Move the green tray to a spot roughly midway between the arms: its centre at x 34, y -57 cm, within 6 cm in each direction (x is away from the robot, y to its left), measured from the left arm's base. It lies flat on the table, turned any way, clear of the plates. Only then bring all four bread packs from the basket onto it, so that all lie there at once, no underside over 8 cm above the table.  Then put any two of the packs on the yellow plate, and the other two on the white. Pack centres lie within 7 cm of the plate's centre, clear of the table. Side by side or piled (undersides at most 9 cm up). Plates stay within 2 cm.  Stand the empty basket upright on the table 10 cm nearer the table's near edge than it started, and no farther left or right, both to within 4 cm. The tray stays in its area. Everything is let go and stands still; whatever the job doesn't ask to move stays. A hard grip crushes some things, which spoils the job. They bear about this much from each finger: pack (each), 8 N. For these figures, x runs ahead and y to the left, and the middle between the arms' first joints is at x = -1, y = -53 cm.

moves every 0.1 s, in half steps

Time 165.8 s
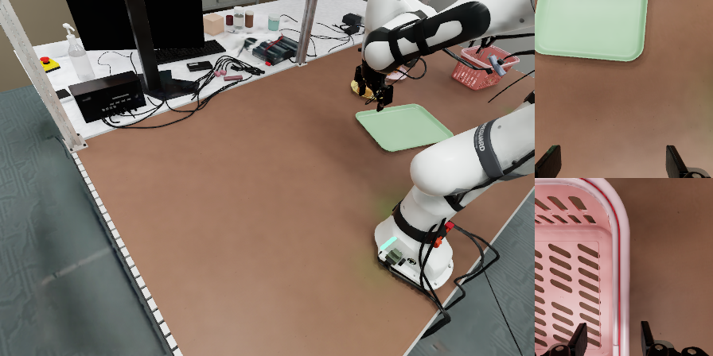C548 R804661655499600500451500587050e782536553 L600633456528595513543500410089e626522345

R501500504
R501500504
R501500504
R501500504
R501500504
R501500504
R501500504
R501500504
hold
R502472495
R504444488
R501406485
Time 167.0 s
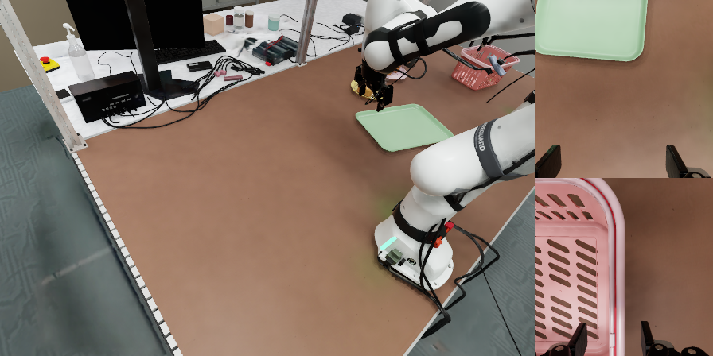C548 R805657656501600502450498587050e782535550 L600633456528595513543500410089e626522345

R500384478
R499374479494504500539
R499372481494504500539
R500392489494504500536e524482467
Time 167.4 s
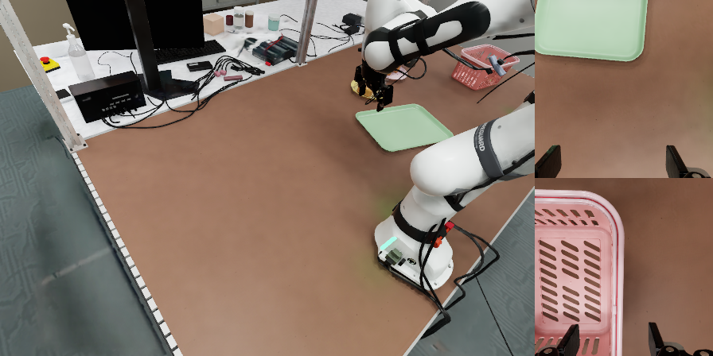C548 R804638656499600503449497586067e783532542 L600633456528595513543500410089e626522345

R503410497493506498526e523484483
R504448492491506499517
R504476488491506499507
R504494483491504499500
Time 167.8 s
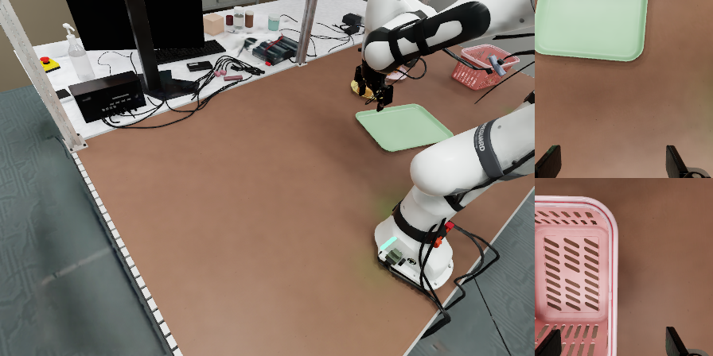C548 R804628657500600504449496586088e784532539 L600633456528595513543500410089e626522345

R506502481491504499500
R506502481492504501500
R506502481492506501500
R503502486492504501500
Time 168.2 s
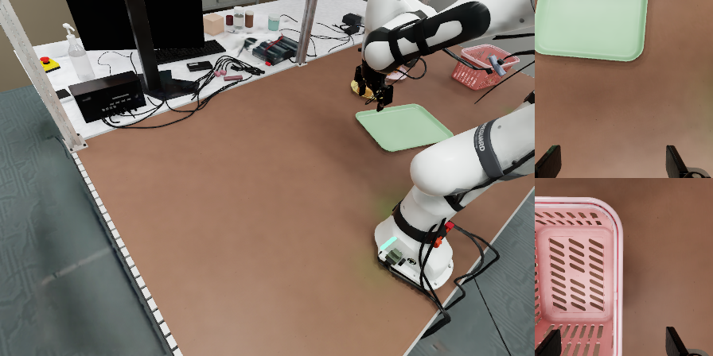C548 R805628656501600502450499587088e784531539 L600633456528595513543500410089e626522345

R499502492494502502500
R497502497
R494500502
R494500502
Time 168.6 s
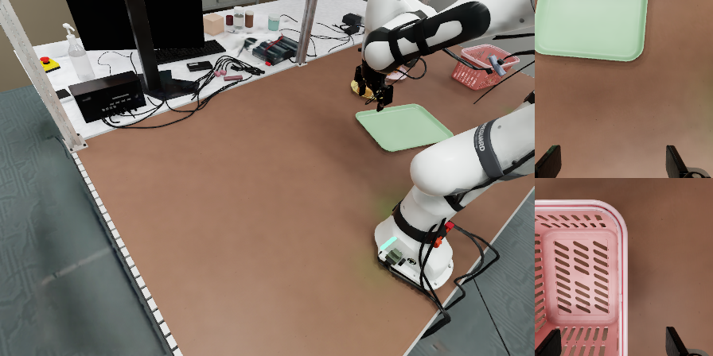C548 R805629655500600500451500587088e786531540 L600633456528595513543500410089e626522345

R496500501
hold
hold
hold
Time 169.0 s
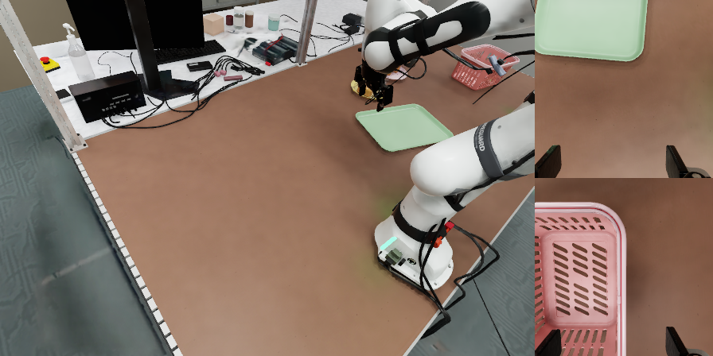C548 R804629655499600500451500587088e787530540 L600633456528595513543500410089e626522345

hold
hold
hold
hold
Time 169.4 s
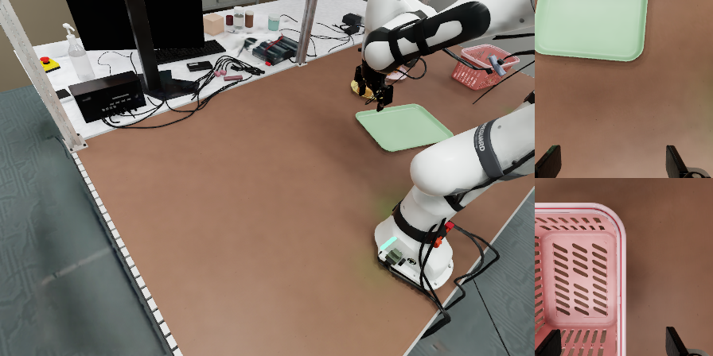C548 R804629655499600500451500587088e787530540 L600633456528595513543500410089e626522345

hold
hold
hold
hold
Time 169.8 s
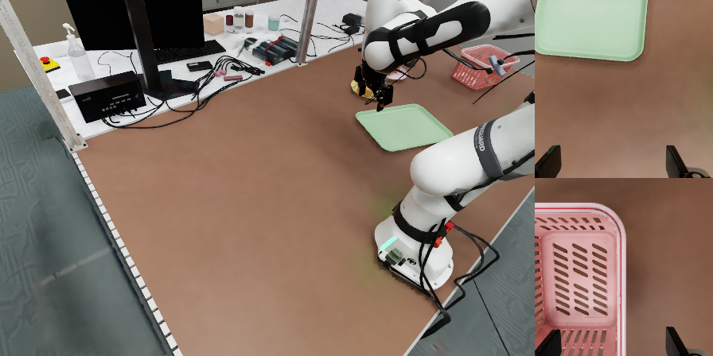C548 R804629655499600500451500587088e787530540 L600633456528595513543500410089e626522345

hold
hold
hold
hold
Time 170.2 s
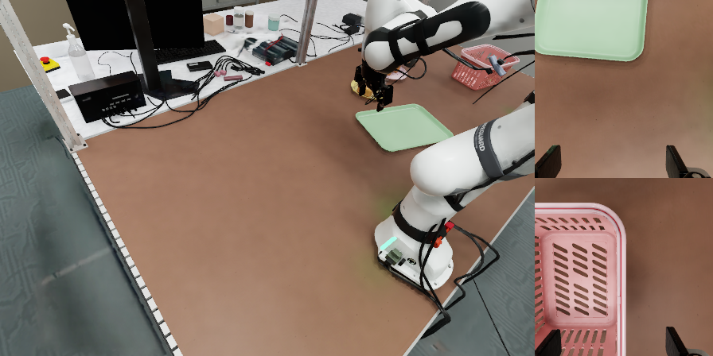C548 R804629655500600500450500587088e787530540 L600633456528595513543500410089e626522345

done
